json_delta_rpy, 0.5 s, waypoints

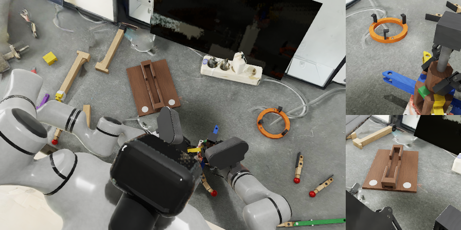R 294 -19 106, 43 56 -71, 80 -59 1, 26. L 263 22 60, 41 -51 -75, -79 -61 -2, 14. Camera 2 -65 1013, 32 19 -93, 51 -86 0

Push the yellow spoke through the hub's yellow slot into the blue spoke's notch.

{"right": {"rotation": {"roll": 0.1, "pitch": 0.1, "yaw": 0.0}, "grip": 0.00}, "left": {"position": {"x": 1.5, "y": -3.5, "z": -0.7}, "rotation": {"roll": -1.3, "pitch": -0.6, "yaw": 0.2}, "grip": 0.00}}
